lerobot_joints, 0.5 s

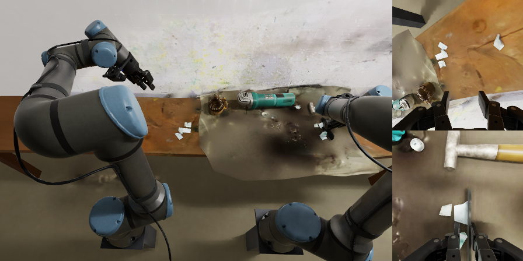R joints -115 -113 -113 -41 101 -31, 469 -605 19, 16 14 -98, 12 -98 -12, 19. L joints -70 -100 -97 -84 66 -135, 550 247 204, -6 -42 -90, 38 83 -41, 51. Camera -134 1 953, 52 3 -85, 3 -100 -1
{"right_j1.pos": -114.7, "right_j2.pos": -113.0, "right_j3.pos": -113.4, "right_j4.pos": -40.5, "right_j5.pos": 101.1, "right_j6.pos": -31.2, "right_grip.pos": 22, "left_j1.pos": -69.9, "left_j2.pos": -100.5, "left_j3.pos": -97.1, "left_j4.pos": -84.3, "left_j5.pos": 66.2, "left_j6.pos": -134.7, "left_grip.pos": 58}

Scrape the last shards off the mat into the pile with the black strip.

{"right_j1.pos": -111.4, "right_j2.pos": -110.3, "right_j3.pos": -117.7, "right_j4.pos": -37.7, "right_j5.pos": 100.9, "right_j6.pos": -26.1, "right_grip.pos": 5, "left_j1.pos": -69.9, "left_j2.pos": -100.5, "left_j3.pos": -97.1, "left_j4.pos": -84.3, "left_j5.pos": 66.2, "left_j6.pos": -134.7, "left_grip.pos": 58}
